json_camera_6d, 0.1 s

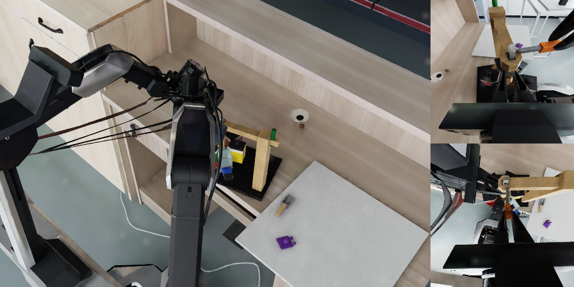R -7 -22 1123, 28 15 95, 90 29 -31, 9. L 12 -34 1205, 74 66 -8, -60 60 -54, 12. Camera 1073, 0 -66 -75
{"right": {"position": [-0.007, -0.022, 1.123], "rotation": [0.327, -0.944, 0.056, 0.904, 0.295, -0.310], "gripper": 0.009}, "left": {"position": [0.012, -0.034, 1.205], "rotation": [0.307, -0.447, -0.840, -0.596, 0.599, -0.536], "gripper": 0.012}}

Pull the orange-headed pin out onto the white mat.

{"right": {"position": [-0.014, -0.021, 1.116], "rotation": [0.320, -0.945, 0.064, 0.907, 0.286, -0.309], "gripper": 0.000}, "left": {"position": [0.012, -0.034, 1.205], "rotation": [0.306, -0.447, -0.841, -0.596, 0.598, -0.535], "gripper": 0.000}}
